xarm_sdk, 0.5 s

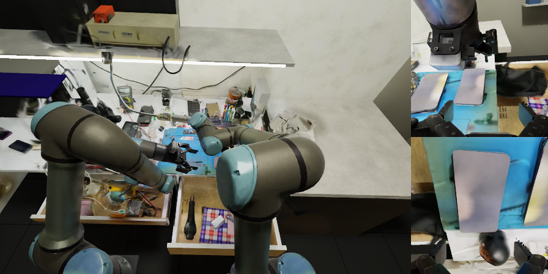R 524 -178 90, 3 -60 -80, 100 1 3, 88. L 472 7 108, 10 -88 -46, -99 -7 -9, 87. Camera -79 -17 920, 65 -2 -76, 1 -100 3
right.set_servo_cartesian([524.4, -178.5, 89.9, 177.6, 36.6, 89.3])
right.set_gripper_position(850)
left.set_servo_cartesian([471.8, 7.0, 107.6, -169.0, -61.9, -95.7])
left.set_gripper_position(845)

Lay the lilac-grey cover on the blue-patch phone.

right.set_servo_cartesian([527.8, -172.7, 95.0, 179.4, 40.1, 89.4])
left.set_servo_cartesian([471.9, 6.9, 107.8, -168.8, -61.9, -95.7])
left.set_gripper_position(848)
